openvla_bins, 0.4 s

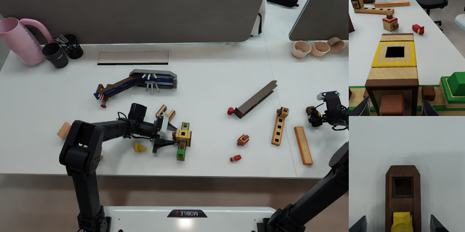R 597 4 902, -4 -3 100, 99 -12 3, 61. L 9 84 871, 96 24 14, -16 90 -41, 49. Camera 865, -4 -46 -89

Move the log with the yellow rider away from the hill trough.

127 127 142 128 128 128 181 114 125 128 128 128 128 143
